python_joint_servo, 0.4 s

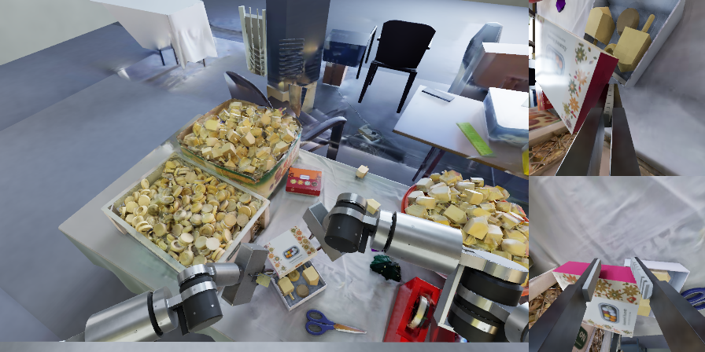R joints 141 -96 13 63 41 -76 -54, 445 -154 90, 19 10 -98, -84 -50 -21, 33. L joints -90 -104 155 -78 11 52 55, 364 -10 67, 32 -55 -77, -74 36 -57, 0. Torso joints 14. Base. Camera 80 -1 812, 67 1 -75, 0 -100 -1
right.servo_j([2.466, -1.669, 0.220, 1.095, 0.711, -1.322, -0.940])
right.gripper.move(0.033)
left.servo_j([-1.575, -1.818, 2.709, -1.369, 0.187, 0.910, 0.960])
left.gripper.move(0.000)
torso.move(0.014)
base.move(0.000, 0.000, 0.000)

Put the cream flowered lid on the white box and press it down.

right.servo_j([2.385, -1.602, 0.229, 1.380, 0.663, -1.529, -0.792])
left.servo_j([-1.401, -1.773, 2.709, -1.507, 0.181, 0.831, 1.009])
